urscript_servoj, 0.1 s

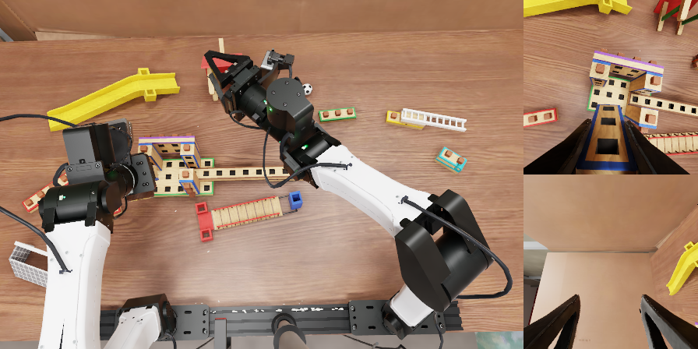R joints 37 104 72 30 -8 90, 437 113 311, 70 72 0, 1 0 -100, 53. L joints 7 65 58 -51 4 -5, 290 273 197, 53 -1 -85, 15 -98 11, 31. Camera 27 32 872, 34 0 -94, -2 -100 -1
servoj([0.6530, 1.8148, 1.2506, 0.5299, -0.1347, 1.5760]) # right
rq_move(106) # right
servoj([0.1158, 1.1347, 1.0083, -0.8863, 0.0685, -0.0849]) # left
rq_move(167) # left

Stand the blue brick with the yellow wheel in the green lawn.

rq_move(104) # right
servoj([0.1481, 1.3225, 0.9953, -0.8123, 0.0293, 0.1352]) # left
rq_move(255) # left
